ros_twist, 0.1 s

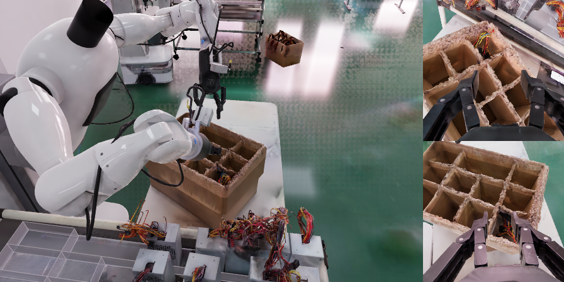R 405 -33 394, 8 72 -69, 99 -11 0, 34. L 379 133 405, 16 -73 -66, -85 -44 27, 60. Camera 541 -732 1029, -14 75 -64, 98 18 0

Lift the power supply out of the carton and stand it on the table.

right_twist: {linear: {x: 0.053, y: 0.018, z: -0.075}, angular: {x: -0.68, y: -0.01, z: -0.07}}
right_gripper: {position: 0.026}
left_twist: {linear: {x: 0.018, y: 0.067, z: -0.048}, angular: {x: 0.53, y: 0.34, z: 0.21}}
left_gripper: {position: 0.056}
